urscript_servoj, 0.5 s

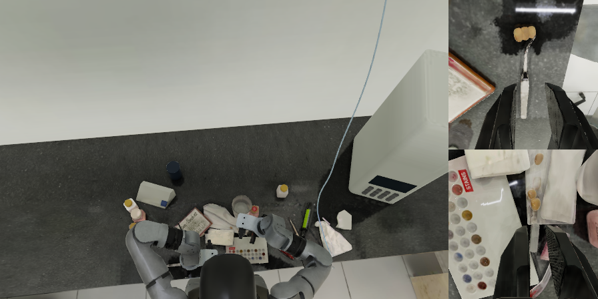R joints -45 -49 40 -30 15 78 50, 235 -88 44, 10 36 -93, 96 -28 -1, 14. L joints -103 51 -108 -41 -112 64 29, 133 120 43, -2 10 -99, -100 -7 2, 23. Camera 14 17 1084, 48 -2 -88, -3 -100 1
servoj([-0.7852, -0.8502, 0.6947, -0.5249, 0.2649, 1.3612, 0.8813]) # right
rq_move(213) # right
servoj([-1.8064, 0.8815, -1.8931, -0.7076, -1.9630, 1.1151, 0.4981]) # left
rq_move(185) # left

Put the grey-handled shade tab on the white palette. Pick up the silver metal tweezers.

servoj([-0.7174, -0.8066, 0.7255, -0.4338, 0.2225, 1.2686, 0.8229]) # right
rq_move(212) # right
servoj([-1.6904, 0.7777, -1.9271, -0.5948, -1.8716, 1.0694, 0.5124]) # left
rq_move(188) # left
